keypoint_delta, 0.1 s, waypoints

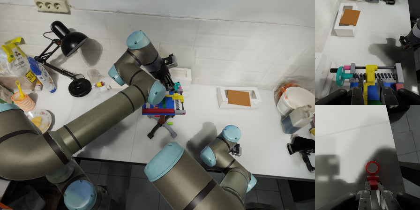R 350 1024 338, 7 100 -1, -29 1 -96, 14. L 80 685 567, 48 88 5, 4 3 -100, 25. Camera 1053, 1 83 56, 100 -2 0

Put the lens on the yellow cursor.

R499489500496500487504499513 L500500501500500493500500502
